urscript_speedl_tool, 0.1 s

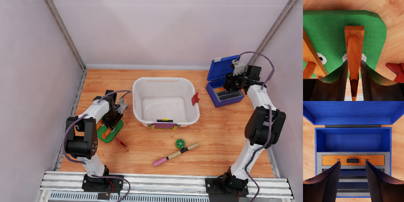R 450 860 616, -19 67 72, 97 0 25, 44. L -245 940 382, 1 100 3, 84 1 -55, 21. Camera 970, -1 86 51, 100 1 0

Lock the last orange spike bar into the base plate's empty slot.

speedl(in_tool([0.000, 0.000, 0.000, 0.00, 0.00, 0.00]), a=5) # right
rq_move(121) # right
speedl(in_tool([0.000, 0.000, 0.000, 0.00, 0.00, 0.00]), a=5) # left
rq_move(255) # left
